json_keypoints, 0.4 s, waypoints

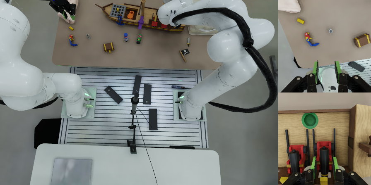R 519 -195 83, 20 -2 -98, -16 -99 -1, 36. L 388 380 252, 0 0 -100, -17 -99 0, 38. Camera -240 -26 1003, 25 0 -97, 3 -100 1
{"right": {"points": [495.8, -192.5, 200.6, 524.0, -166.9, 83.4, 514.9, -222.4, 82.6]}, "left": {"points": [387.9, 380.8, 372.2, 382.7, 351.5, 252.4, 392.5, 409.0, 252.1]}}

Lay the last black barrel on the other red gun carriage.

{"right": {"points": [484.2, -190.9, 198.7, 509.1, -183.5, 81.1, 505.8, -203.3, 80.9]}, "left": {"points": [387.9, 380.7, 372.3, 382.6, 351.5, 252.4, 392.5, 409.0, 252.2]}}
